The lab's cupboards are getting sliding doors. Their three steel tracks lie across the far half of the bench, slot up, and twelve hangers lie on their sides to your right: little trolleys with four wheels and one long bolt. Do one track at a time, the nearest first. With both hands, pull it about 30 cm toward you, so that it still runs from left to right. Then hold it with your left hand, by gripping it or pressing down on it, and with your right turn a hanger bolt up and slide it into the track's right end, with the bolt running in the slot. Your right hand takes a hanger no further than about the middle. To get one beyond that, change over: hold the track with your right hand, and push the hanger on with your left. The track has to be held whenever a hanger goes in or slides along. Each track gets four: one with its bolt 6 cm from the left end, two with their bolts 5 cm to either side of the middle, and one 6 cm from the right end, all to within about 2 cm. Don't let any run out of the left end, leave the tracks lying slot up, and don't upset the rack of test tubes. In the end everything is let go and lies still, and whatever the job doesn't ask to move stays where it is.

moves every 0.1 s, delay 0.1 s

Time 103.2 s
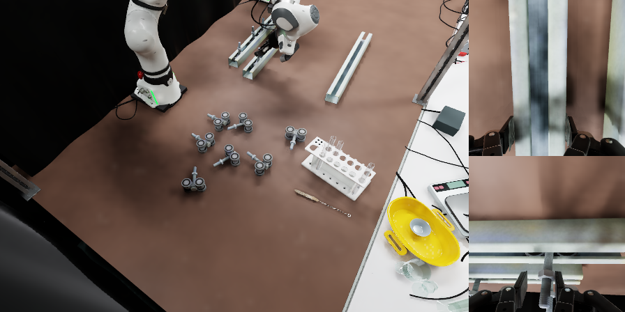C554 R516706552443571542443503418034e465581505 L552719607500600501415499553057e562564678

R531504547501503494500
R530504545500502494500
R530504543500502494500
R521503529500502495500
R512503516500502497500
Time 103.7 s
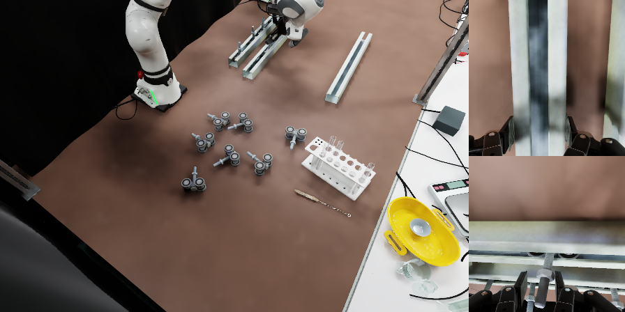C554 R530707574452575544441510420034e469587510 L552719607500600501415499553057e562564678

R504503503
R502502501
R501503501
R501503501
R501502500
hold
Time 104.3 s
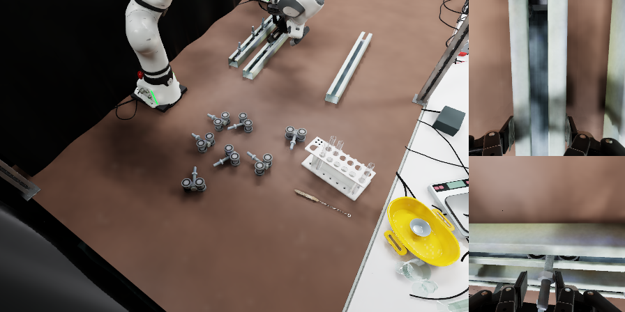C554 R531707575453576545440510421034e469587511 L552719607500600501415499553057e562564678

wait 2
R500492499
R499483499
R497468497
R495459495
R486473480
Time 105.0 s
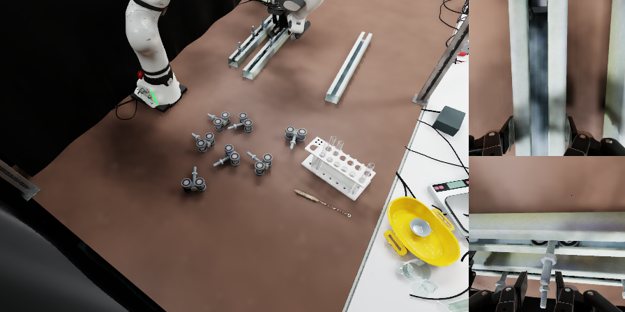C554 R531696574454576545440511421034e465582509 L552719607500600501415499553057e562564678

R477490467
R465504450
R461502443
R458498439
R458499439
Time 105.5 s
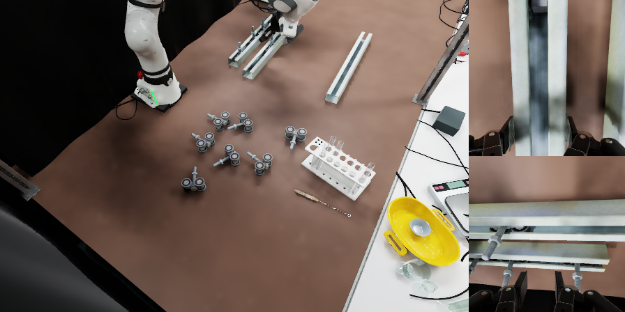C554 R515693550453576545440510421034e454570502 L552719607500600501415499553057e562564678

R458501440
R458500440
R458500440499499498500
R459499440497500497500
R459500440493501493500
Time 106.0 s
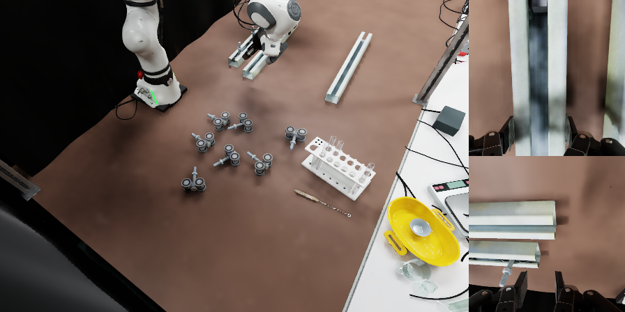C554 R496694518455578544440510421034e436560493 L552719607500600501415499553057e562564678

R458500440490501490500
R457500440489501489500
R457500440489501490500
R459502439488502490500
R458503440488502490500
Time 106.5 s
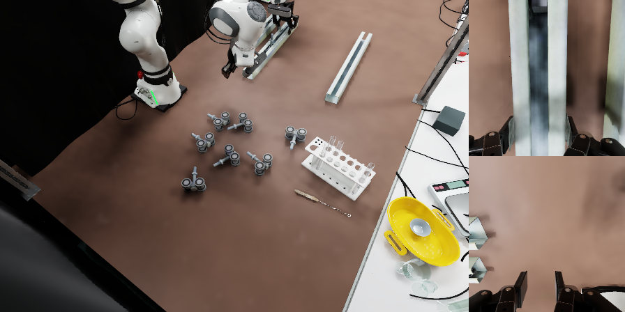C554 R476694486472592529439506421034e410554490 L552719607500600501415499553057e562564678

R458513441488502490500
R458522440488502491500
R466532452490502493500
R475533464492501494500
R489523483496500497500
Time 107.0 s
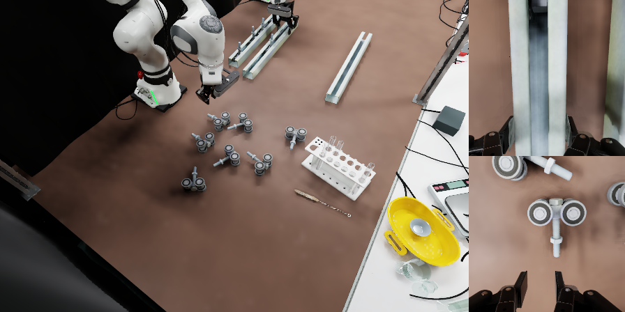C554 R459704459488599511436501423034e396554492 L552719607500600501415499553057e562564678

R495513494
R500502501
hold
hold
hold
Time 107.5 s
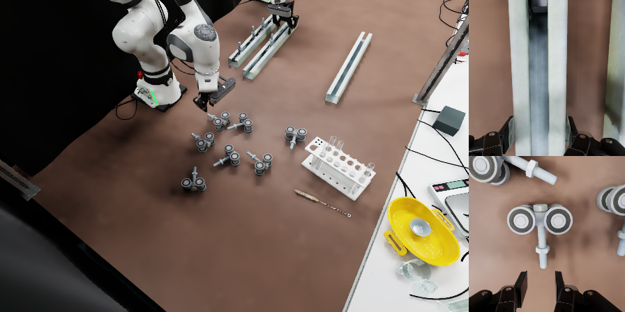C554 R458708457488599510436500423034e401554490 L552719607500600501415499553057e562564678

hold
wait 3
R500505501
R501510501
R501524500
R501533499
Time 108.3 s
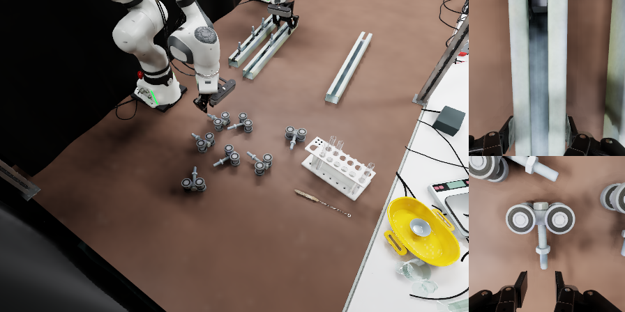C554 R458712458488599511436500423034e406554488 L552719607500600501415499553057e562564678

R501529499499500500466
R503517499499500500466
R503503500500500499470
R501500500500500499480
R500500500500500500488
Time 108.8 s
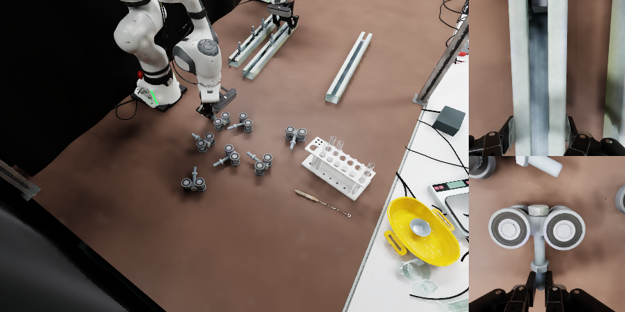C554 R458720458488599510436500423012e419555483 L552719607500600501415499553057e562564678

R500500500500500500488
R501497499500500500488
R502494499
R504484497
R505476495
R505472494
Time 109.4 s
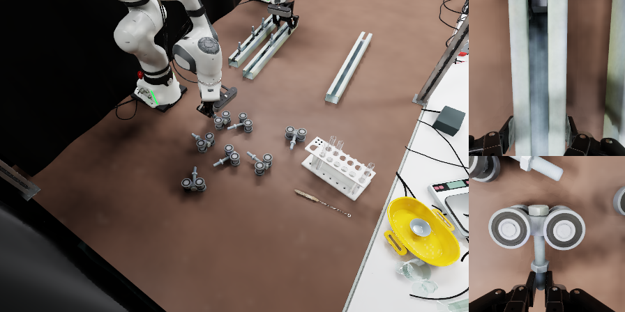C554 R459715457488599510436500423012e415555484 L552719607500600501415499553057e562564678

R505473494
R505479495503500505490
R505483495507500509490
R507477493514500517490
R511469492519500522490
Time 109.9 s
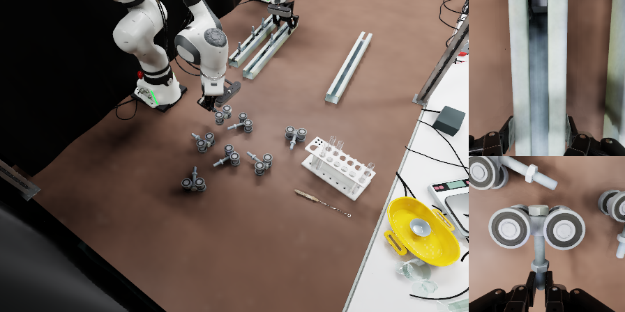C554 R460705455475595520436500423012e409554486 L552719607500600501415499553057e562564678

R510460493517500519490
R509460494511500513490
R504467511508500510490
R506474523509500511490
R518487545515500518490
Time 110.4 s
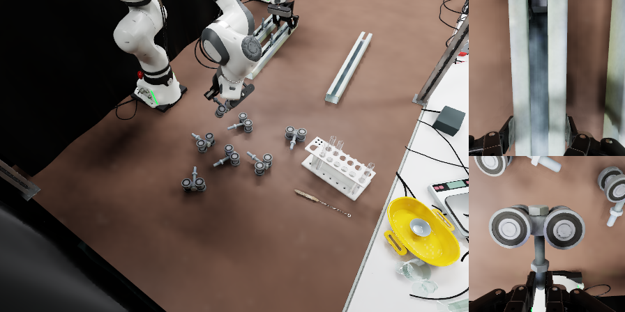C554 R464688458452578540436500423012e427559481 L552719607500600501415499553057e562564678

R522495560520500525490
R528499566523499528490
R529497564522500526490
R526494563516498520490
R526499563511494514490
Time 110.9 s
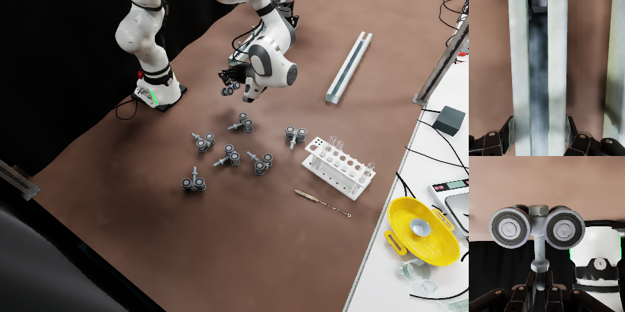C554 R475687492426531560437500422012e456573480 L552719607500600501415499553057e562564678

R522514557505490507490
R519526548502490503490
R511532522499495500490
R505526507
R502513496
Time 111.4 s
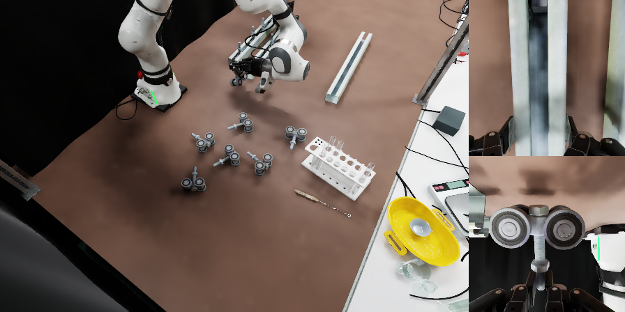C554 R482701512417525550448500415012e471586485 L552719607500600501415499553057e562564678

R501505497
R502502500499499500514
R501502500499499499512
R505504497493500489512
R508503494487500480500
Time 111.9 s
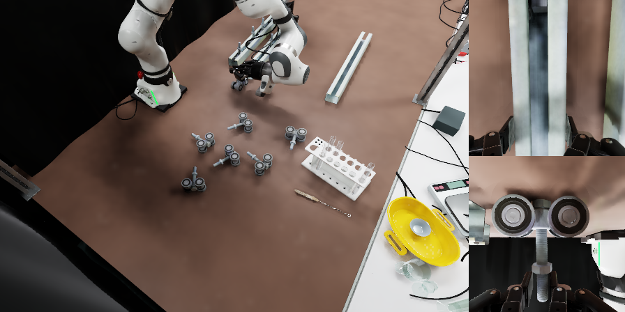C554 R483703512419529550447500415024e467584486 L552719607500600501415499553057e562564678

R509498491480500469500
R509499492477499466500
R504503494484500476500
R498503497492500489500
R501505496
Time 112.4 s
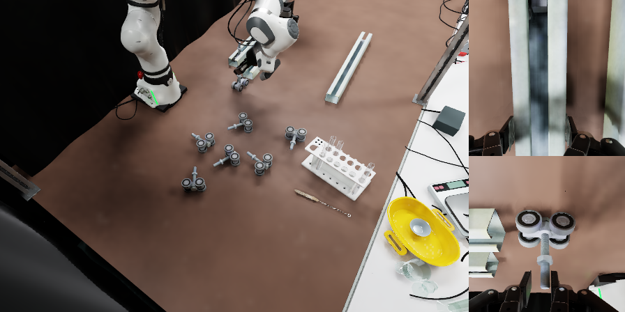C554 R488704508443574535447500415024e447565492 L552719607500600501415499553057e562564678

R502502497
hold
hold
hold
hold
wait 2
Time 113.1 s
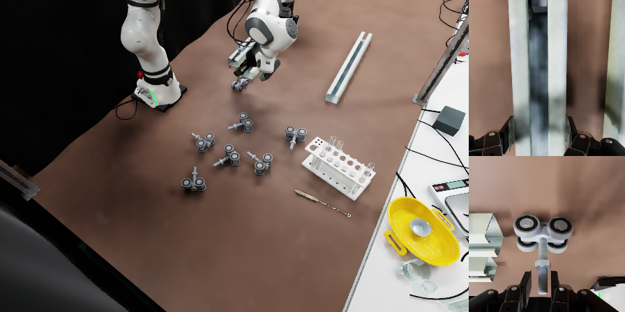C554 R488704508443574535447500415024e447565491 L552719607500600501415499553057e562564678

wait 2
R501500499500501500500
R502500499500503500500
R503500499501506500476
R504500499501508500476
R502501499500505500480
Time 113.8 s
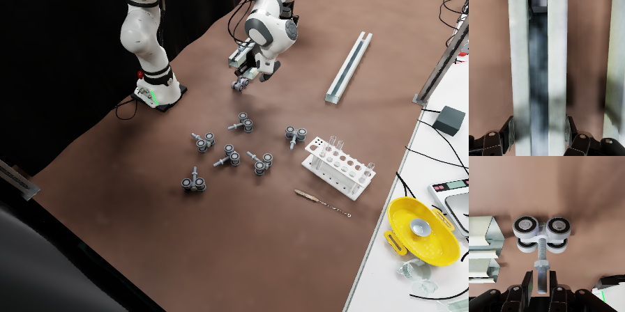C554 R489703507445574540441500419012e446564491 L552719607500600501415499553057e562564678

R501501500500501499488
R501501502500500499488
R501501501500500500488
hold
hold
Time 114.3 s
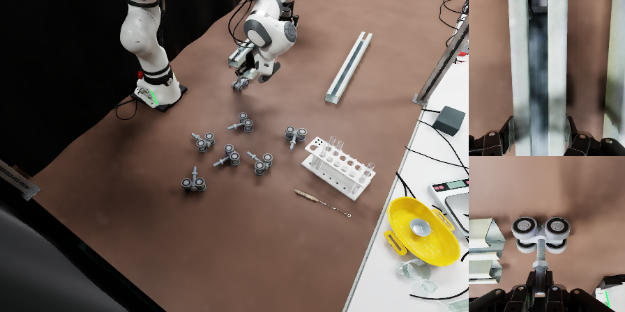C554 R489703507446574539441500419012e446564491 L552719607500600501415499553057e562564678

R502500502500499500490
R503499503500498500490
R504496506500495500490
R505493507500493500490
R504493506500495500490
R502496502
R499498498
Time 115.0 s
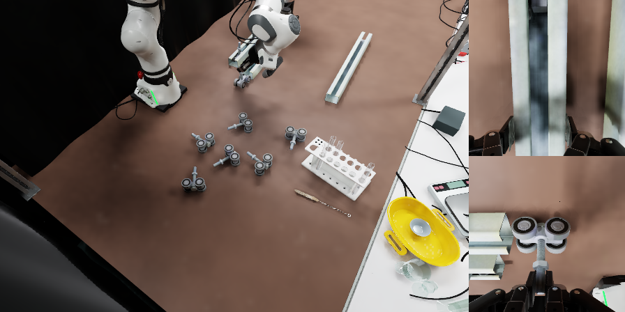C554 R491702510443575535447500415012e447565492 L552719607500600501415499553057e562564678

R500498498
R500498499
R500498499
R500498499
hold
hold
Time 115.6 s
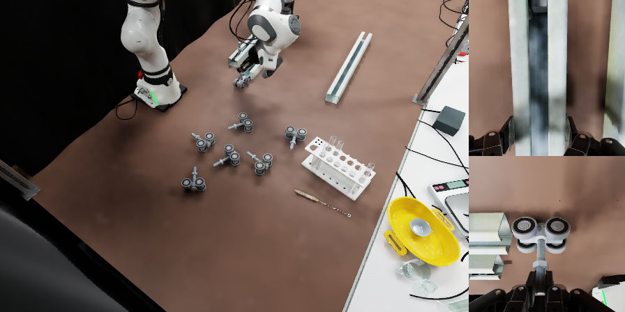C554 R491702510443574535447500415012e447565492 L552719607500600501415499553057e562564678

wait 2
R500500501500499500490
R500501502
R502502505500498500490
R503504506500497500490
R504504506
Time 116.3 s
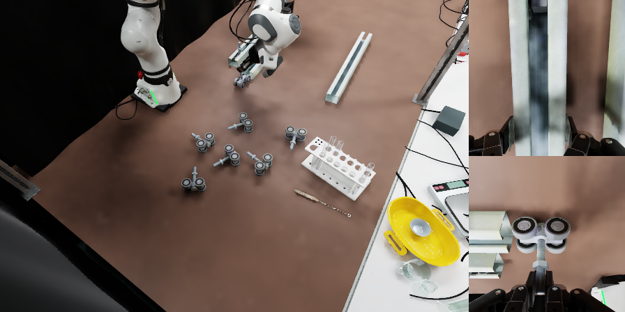C554 R491702511442574534450500414012e447565492 L552719607500600501415499553057e562564678

R503503504
R504501505
R506500509
R505501509
R503501506
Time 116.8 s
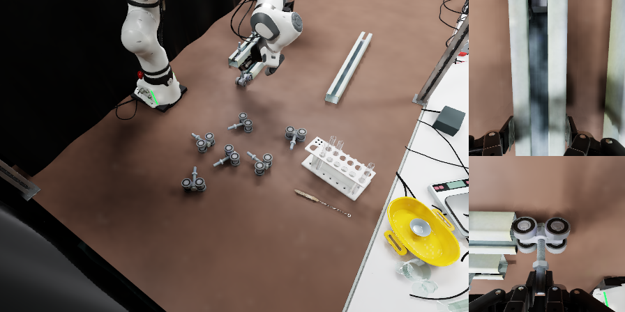C554 R493702515442575533451500413012e449566493 L552719607500600501415499553057e562564678

R501501502
hold
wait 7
R501500501
R502500503
R506500510
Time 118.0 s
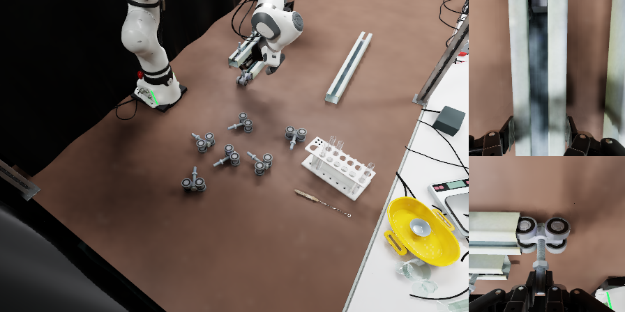C554 R494702516442574533450500413012e450567494 L552719607500600501415499553057e562564678

R509500515
R512500519
R512500519
R511500517
R510500516
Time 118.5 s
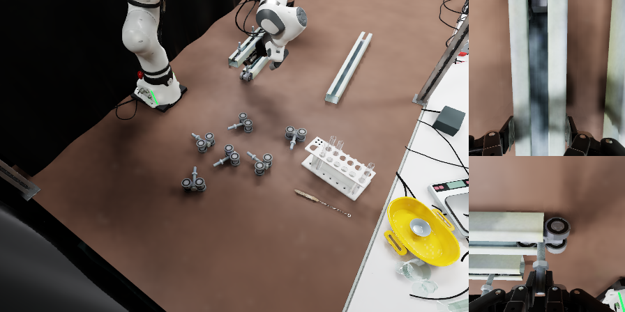C554 R499703524442574533450500413012e452568496 L552719607500600501415499553057e562564678

R507500510500501500522
R504499505500501499522
R502505502500500499522
R502511502500500500512
R503516504
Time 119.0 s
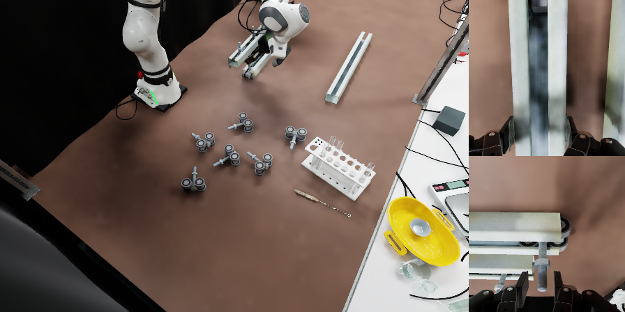C554 R501704528442574534450500414035e455570497 L552719607500600501415499553057e562564678

R505515504
R511507515499500497500
R516503525497500495500
R525502540496501493500
R529503546496501493500
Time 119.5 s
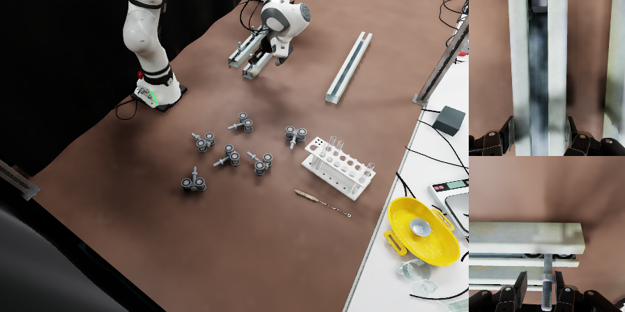C554 R508707538446578532449500414035e458573500 L552719607500600501415499553057e562564678

R530504545496501493500
R529503543495501494500
R519503528496501496500
R512502514498500497500
R505503501
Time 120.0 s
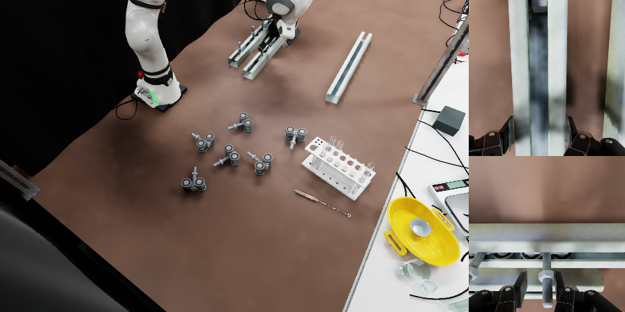C554 R519707556454584527448499415035e460576507 L552719607500600501415499553057e562564678

R502502499
R500502499
R500502499
R501502499
hold
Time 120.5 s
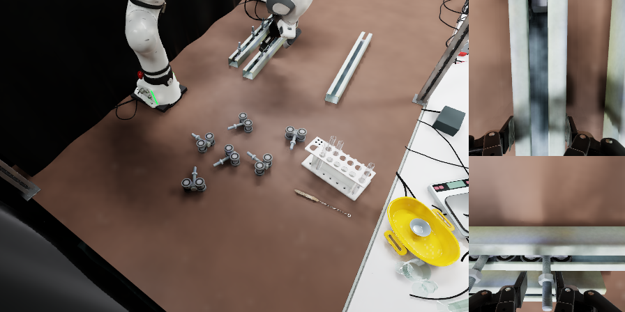C554 R519707556454585527448500414035e460576507 L552719607500600501415499553057e562564678

hold
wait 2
R500492499
R499483499
R498467498
R497458497
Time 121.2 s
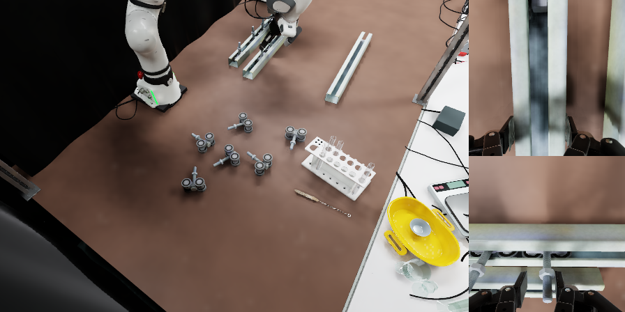C554 R520701556455585527448500414035e458574507 L552719607500600501415499553057e562564678

R492473489497488495539
R488492482495477491539
R482506477494466485536
R482504471496459481527
R480500466499456479517
